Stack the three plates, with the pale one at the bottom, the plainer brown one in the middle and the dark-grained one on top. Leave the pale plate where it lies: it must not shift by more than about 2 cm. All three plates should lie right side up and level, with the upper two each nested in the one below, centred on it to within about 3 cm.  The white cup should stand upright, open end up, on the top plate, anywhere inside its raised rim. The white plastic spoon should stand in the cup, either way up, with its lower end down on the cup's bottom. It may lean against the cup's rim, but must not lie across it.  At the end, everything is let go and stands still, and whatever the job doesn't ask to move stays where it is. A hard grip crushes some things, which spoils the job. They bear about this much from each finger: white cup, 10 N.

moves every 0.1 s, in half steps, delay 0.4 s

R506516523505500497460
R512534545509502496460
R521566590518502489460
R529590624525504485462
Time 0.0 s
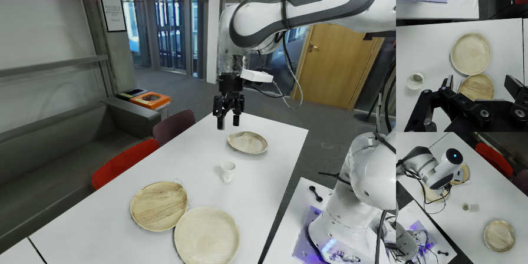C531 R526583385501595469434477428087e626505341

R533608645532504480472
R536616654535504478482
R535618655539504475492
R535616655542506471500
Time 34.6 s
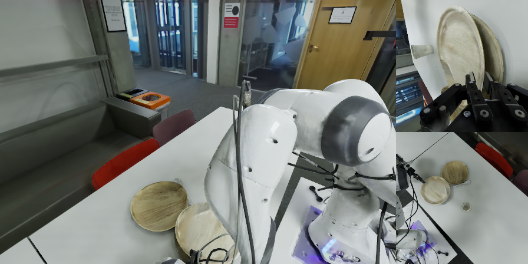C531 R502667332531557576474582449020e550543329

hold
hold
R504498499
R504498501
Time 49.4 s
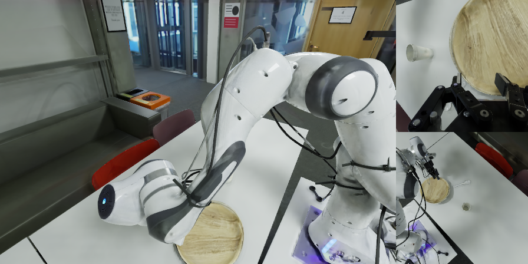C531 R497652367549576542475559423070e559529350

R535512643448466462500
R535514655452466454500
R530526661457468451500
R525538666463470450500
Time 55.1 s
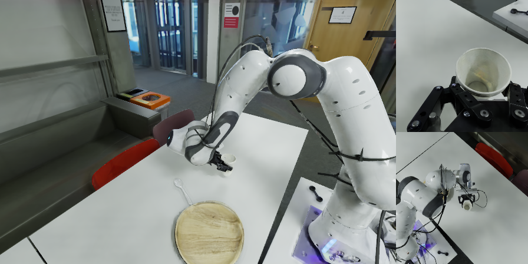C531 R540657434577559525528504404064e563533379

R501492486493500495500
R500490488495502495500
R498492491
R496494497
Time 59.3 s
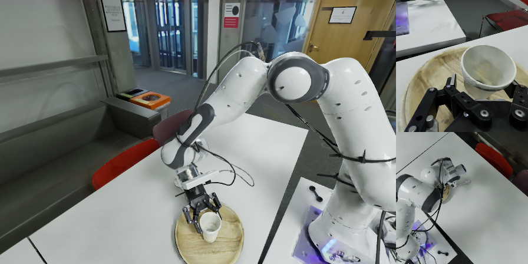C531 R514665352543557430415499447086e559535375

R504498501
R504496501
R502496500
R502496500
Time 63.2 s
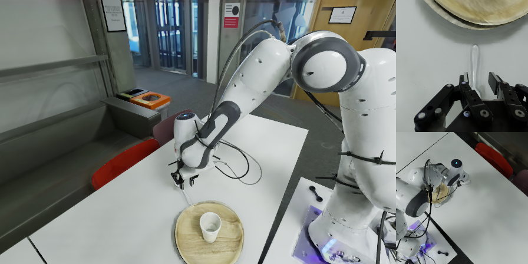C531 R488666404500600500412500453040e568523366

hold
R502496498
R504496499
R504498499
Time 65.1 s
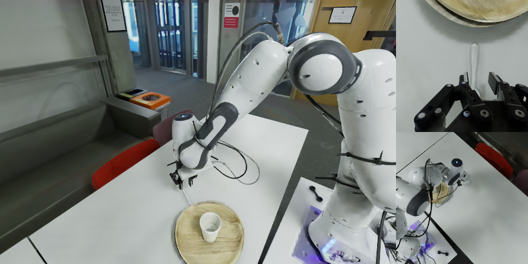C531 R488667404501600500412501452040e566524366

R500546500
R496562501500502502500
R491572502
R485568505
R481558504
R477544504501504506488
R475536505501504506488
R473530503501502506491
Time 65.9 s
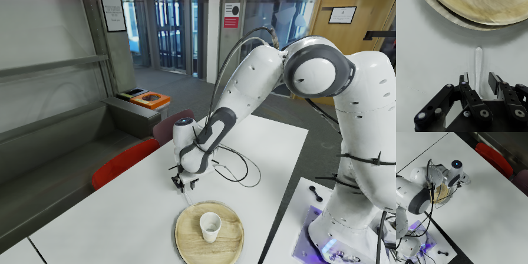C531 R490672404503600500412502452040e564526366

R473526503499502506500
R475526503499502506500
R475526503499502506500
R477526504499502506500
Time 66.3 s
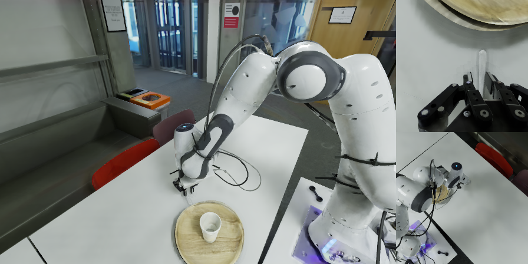C531 R490678404503600500412503453028e562529367

R477526504499502506500
R475524503499502506500
R475520503500502508500
R475518501500502508500
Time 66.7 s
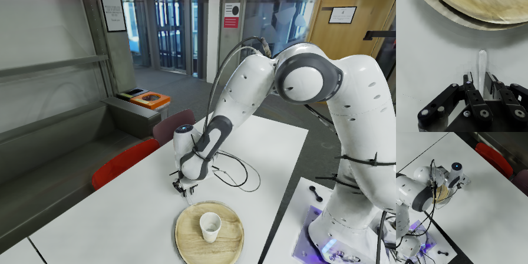C531 R490679404503600500412503453028e561530368

R477518502499502506500
R480518500499502506500
R483516503
R487512504499500504472
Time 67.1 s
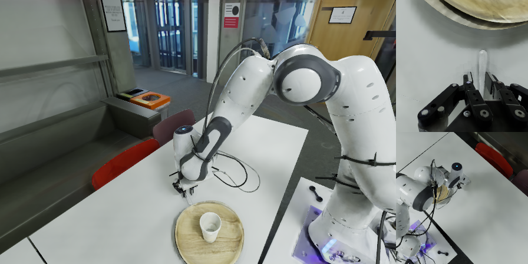C531 R490680404503600500412503453028e560531368

R493506503500500502473
R496500501500498502476
R500498500500498500486
R502498500500498500491
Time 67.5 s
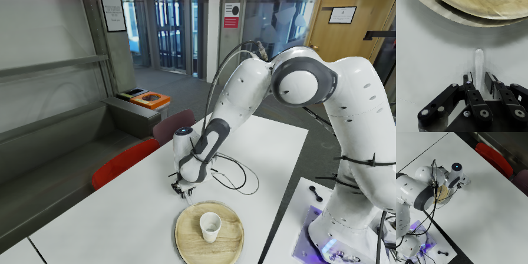C531 R488682404501600500411501454024e559532368

R502498500500498500491
R502498500500498500491
hold
hold
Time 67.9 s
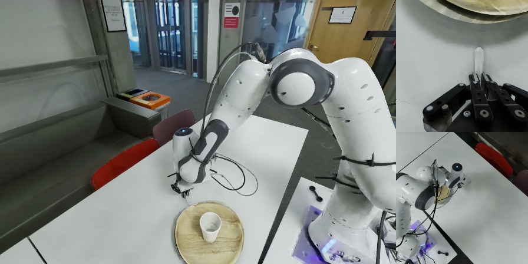C531 R487682404500600500411500455010e558533369

hold
hold
R502480498
R502460498
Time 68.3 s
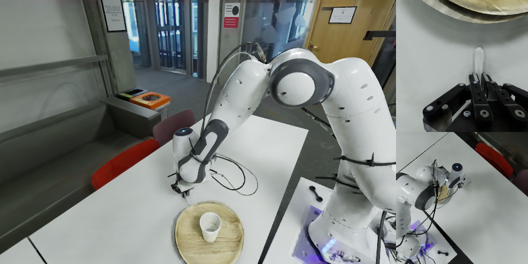C531 R487682404500600500411500454010e559533369

R502430498
R507406497
R515400497
R522402494
R526432493499500494491
R528460491501500494491
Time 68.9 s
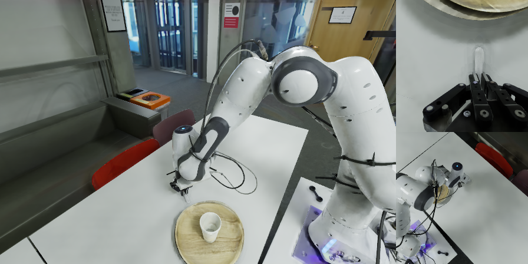C531 R485677405498600500411498454009e561530368

R528482493502500492491
R528492493502500492491
R525494495502500492491
R523492496502500492491
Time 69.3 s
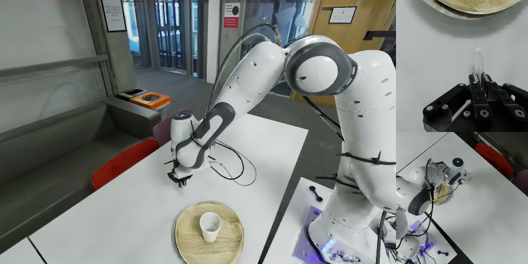C531 R484665405497600499411497454009e566525366

R517492497
R511490496
R507494497
R502496498
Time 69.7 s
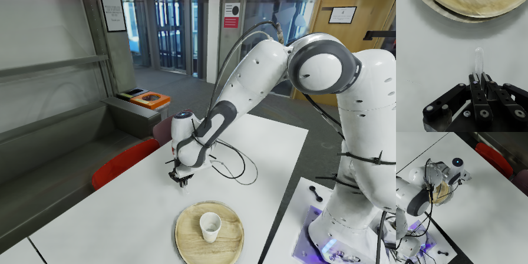C531 R486665405499600499411499454009e567524366

hold
hold
hold
hold
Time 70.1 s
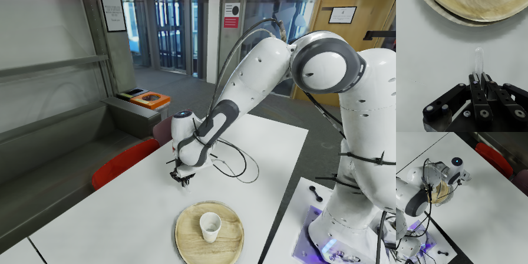C531 R487664404501600500411500454009e568523365

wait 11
R502478492496500499491
R507452485493502497491
R523418443474506489491
R539390406457510481491
R548374377441514478491
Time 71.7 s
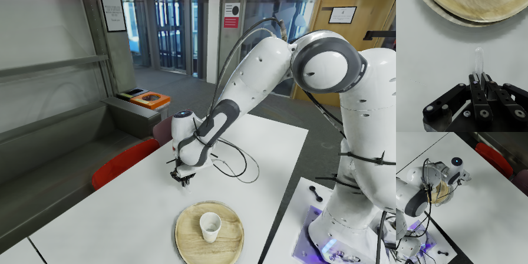C531 R487664404501600500411501454009e568522365

R552370367431514477491
R552374366423514477491
R550380367417514476491
R549382365413516477491
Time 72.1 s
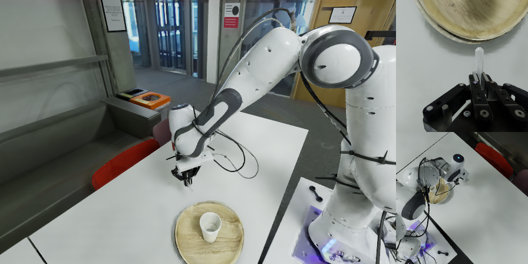C531 R493653393511598483409504459009e573519364

R547382364410518479491
R545382364414518483491
R542380366417518486491
R540400375431516491491
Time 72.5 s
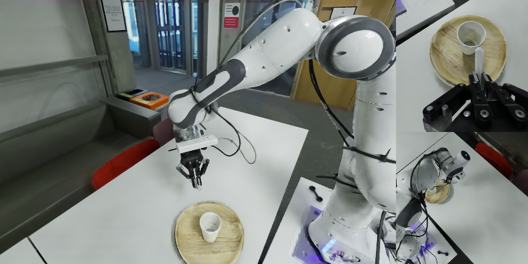C531 R502636375522584450406504466009e579515364

R540420386442514495491
R527470422462512499491
R515510452475510503491
R506532479485508505491
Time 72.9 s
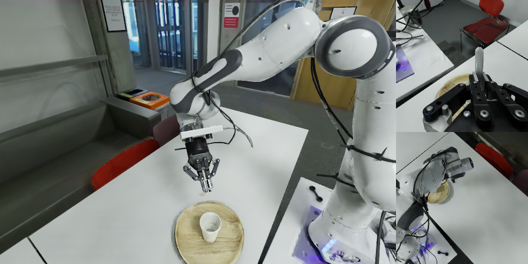C531 R510619355525551418404504473009e580515366

R495544493491506506491
R488560500494506509491
R483574503496506509491
R481586502497506507491
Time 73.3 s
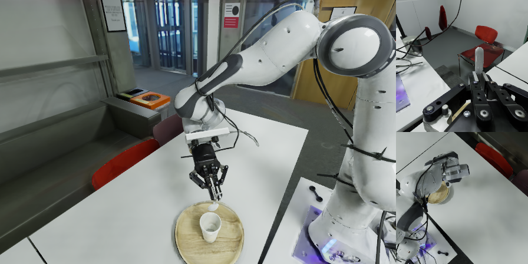C531 R515615343525533409403504475009e581515366

R481592502497506507491
R482592501497506507491
R480590500497506507491
R475576501498504510491
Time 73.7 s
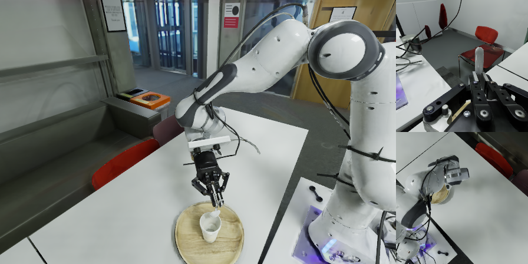C531 R517623343524531408403504476009e577518369

R473564501498504510491
R473548501498504510491
R473538501498506508491
R475526501498506508491
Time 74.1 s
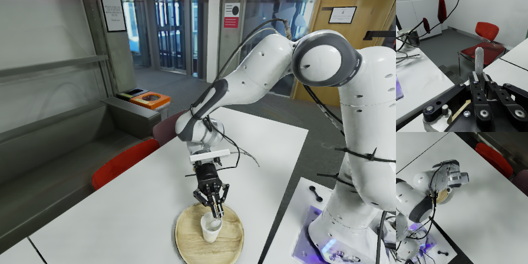C531 R518635344524531408403504476009e571523372

R476518499498506508491
R476512499498506510536
R476508499500506510536
R476508499500506510534
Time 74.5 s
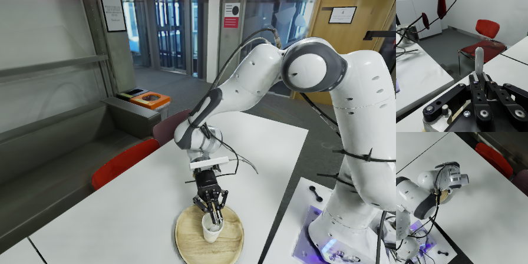C531 R517643344524530408403504476009e567527374

R478506500500506508525
R482504499499504506515
R490504500499502504506
R494504501
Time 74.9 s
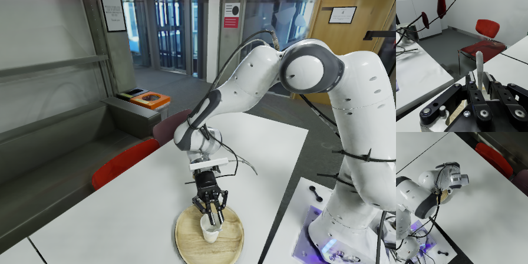C531 R517643344524530408403504476025e566527374

hold
hold
hold
hold
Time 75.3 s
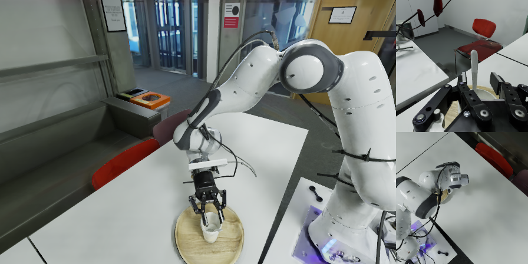C531 R514644344521531407402500478045e566528375

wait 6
R498480522
R492460543
R489432569522500504500
R489410588544500506500
R495392587563500510500
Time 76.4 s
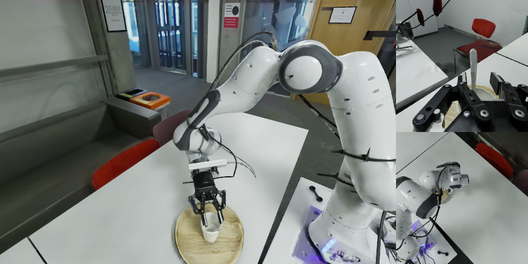C531 R514644344521531407402500478045e566528375

R497384577575500512500
R506396554567500511500
R514416533553500508500
R522454514532502502500
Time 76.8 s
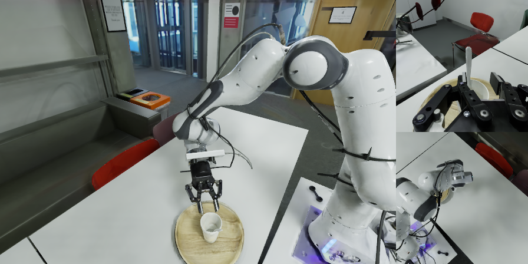C531 R510636356519544412402499478045e573522372

R525486507518502499500
R526508503509502496500
R522514502507502495500
R520512502505502495500
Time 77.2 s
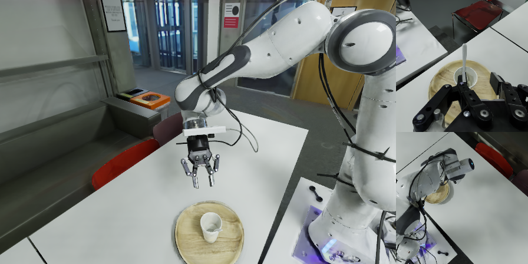C531 R507621363515568429403498477045e586512364

R516508503505500497500
R512502500
R508498500
R504496499
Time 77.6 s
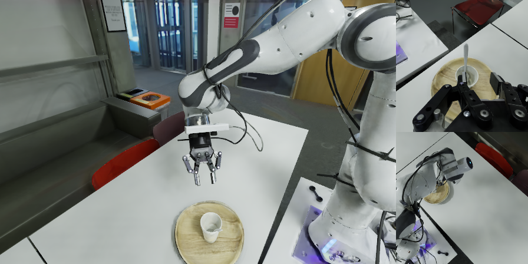C531 R508621363515570430402498478045e589511362

R502496498
hold
hold
hold
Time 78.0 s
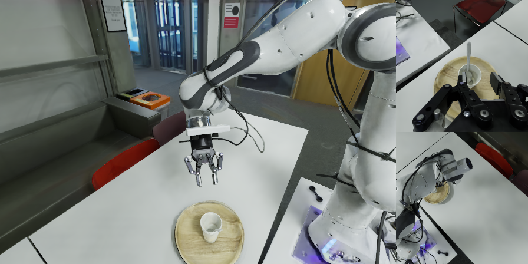C531 R510622364516571431402500478045e589510362

hold
hold
hold
hold
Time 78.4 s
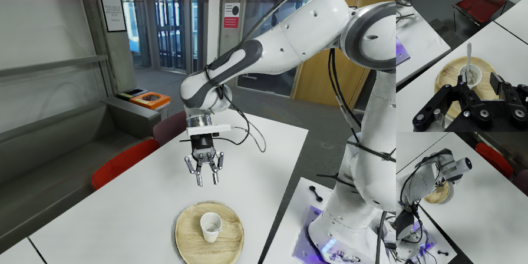C531 R510621363515571431402500478045e590510361

hold
hold
hold
hold
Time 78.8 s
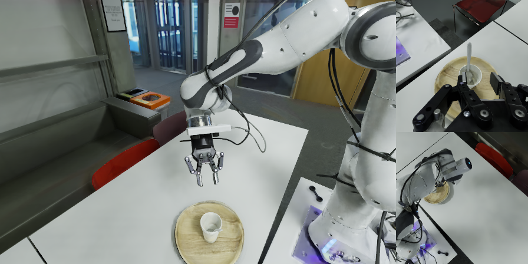C531 R510622363515571431402500478045e590510361

hold
hold
hold
hold
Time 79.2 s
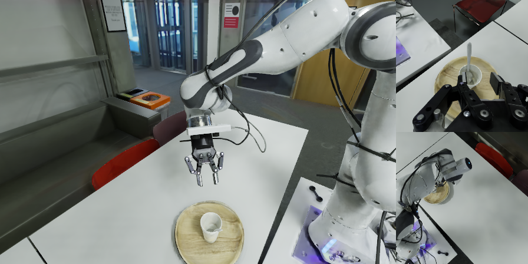C531 R510622363515571431402500478045e590510361

done
